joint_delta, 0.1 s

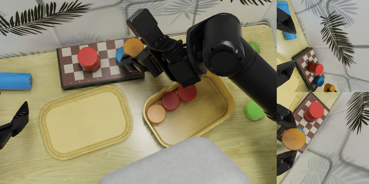R joints -35 -24 37 -109 -86 76 -50, 459 -13 145, 46 33 -82, 57 -82 -1, 53. L joints 35 26 32 -147 21 55 -35, 364 297 197, 71 -39 -58, -48 -88 0, 65. Camera 147 24 1119, 20 -3 -98, -16 -99 0

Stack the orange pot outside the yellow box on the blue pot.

R460476568515524456552487 L500500500500500500500501
